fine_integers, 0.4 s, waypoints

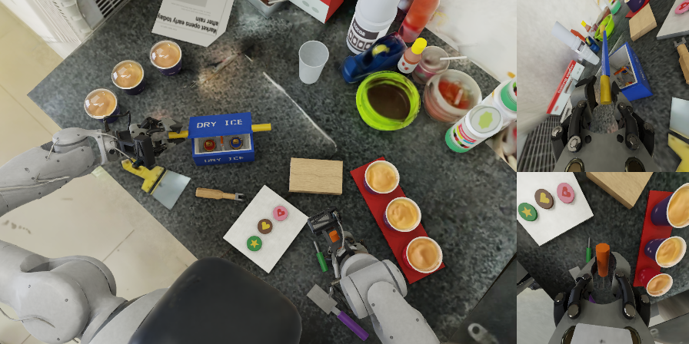R 377 -110 129, 30 30 -90, 85 -51 12, 20. L 387 358 151, 75 -64 -18, -56 -46 -69, 23. Camera 182 -13 1174, 22 15 -97, 56 -83 0
37652,-10970,12862,-25545,-14960,-6442,1991,38744,35830,15139,-17555,16126,-19758,2325

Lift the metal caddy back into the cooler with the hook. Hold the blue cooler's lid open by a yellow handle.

35937,-18458,6905,-26349,-16995,-1827,60,37065,34455,12555,-13758,16597,-18643,2170
